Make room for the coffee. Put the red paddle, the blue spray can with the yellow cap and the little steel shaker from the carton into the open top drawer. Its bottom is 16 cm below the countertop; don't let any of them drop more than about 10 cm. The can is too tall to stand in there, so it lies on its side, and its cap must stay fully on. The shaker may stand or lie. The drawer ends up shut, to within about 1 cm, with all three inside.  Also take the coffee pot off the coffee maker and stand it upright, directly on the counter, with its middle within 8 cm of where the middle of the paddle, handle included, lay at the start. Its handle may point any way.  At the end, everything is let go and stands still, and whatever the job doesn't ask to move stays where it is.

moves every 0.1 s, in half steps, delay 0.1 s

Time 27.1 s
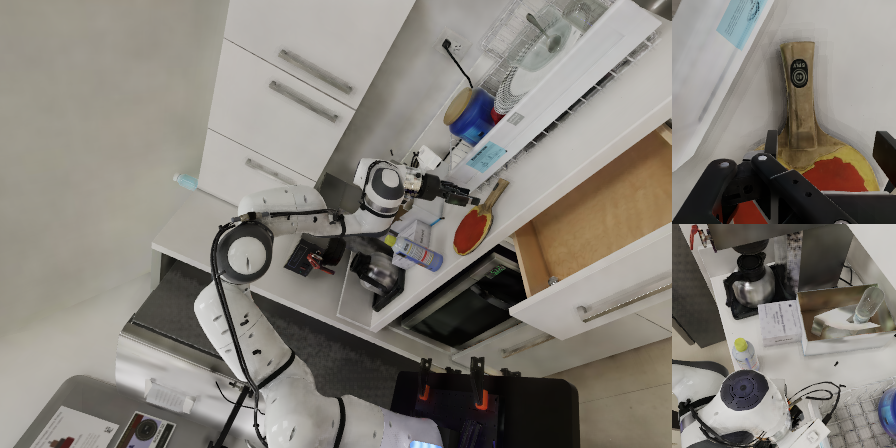C509 R488623478525597502494504400072e409493405

R523518496492492499500
R521514495492492499500
R521510495493492497500
R522510493493492497500
R522508493493492497500
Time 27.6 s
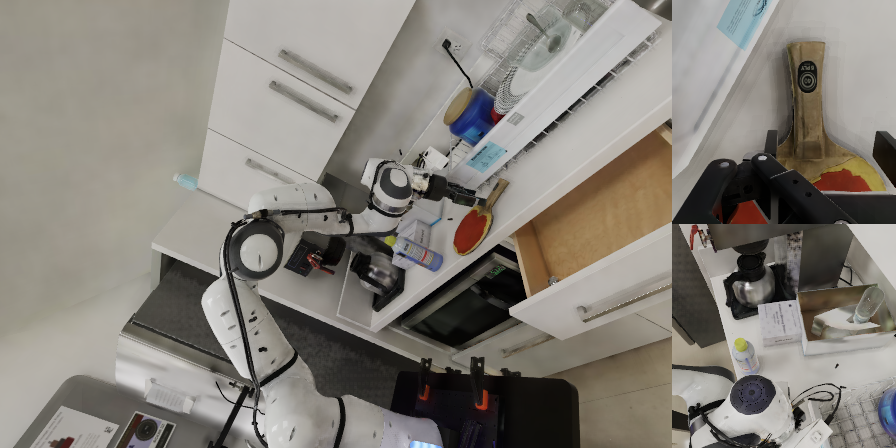C509 R489628479524597502495503400072e412496406

R520502493493494497500
R518498492493494497500
R516494491493494497500
R514492490493494497500
R514492490493494497500
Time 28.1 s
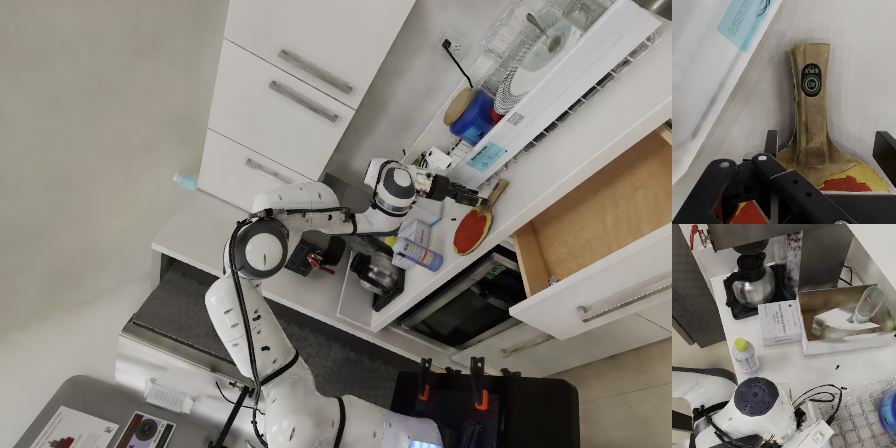C509 R490629479524597502496503400072e413498406

R515492489493494497500
R515492489493494497500
R513492488493494497500
R513492488493494497500
R513492488493494497500
R513492488493494497500
R513492488493494497500
R511492489493496497500
R507494492494498498500
R504496495
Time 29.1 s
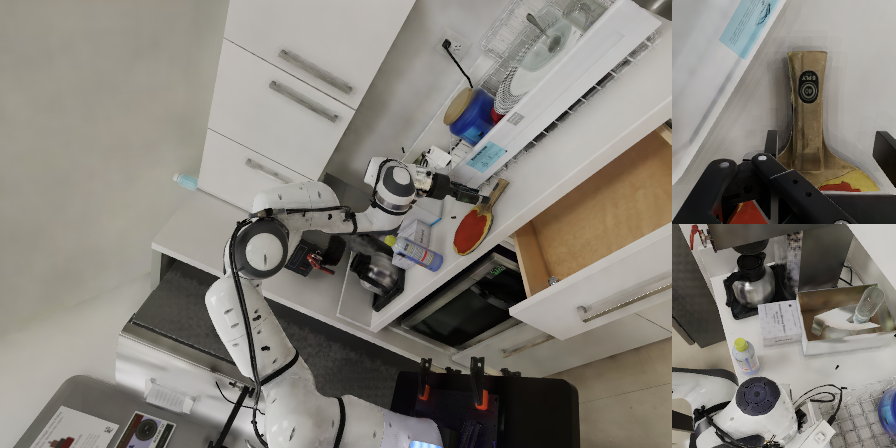C509 R492628478525597500498501400072e413498406

R501498496
hold
hold
R505512498
R511526500500498500500
R515538501
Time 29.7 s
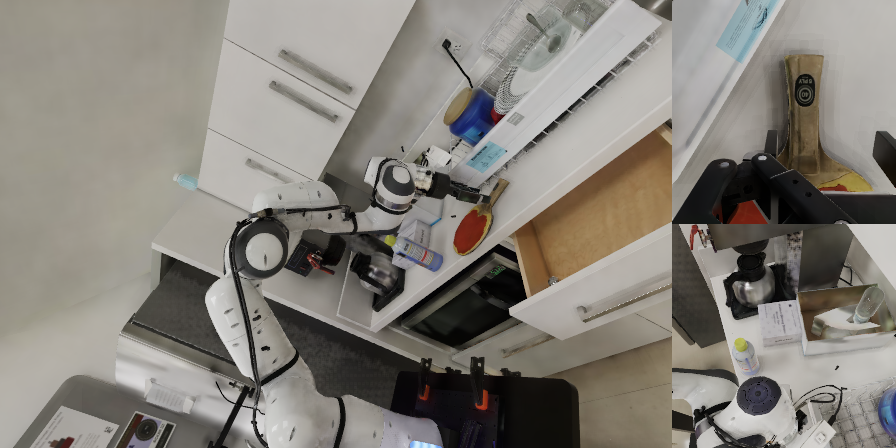C509 R492629477526597499498499400072e413499407

R516544504
R514546508
R515546510
R512532496
R509518482505500498500
